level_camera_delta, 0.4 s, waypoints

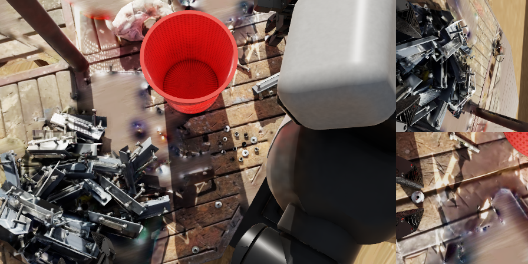R 230 1150 534, -26 97 1, 4 0 100, 35. L -304 963 -105, -51 58 63, 77 -2 63, 92. Camera 1162, 0 98 18, 100 0 0

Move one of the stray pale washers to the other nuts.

R502501497500500500477
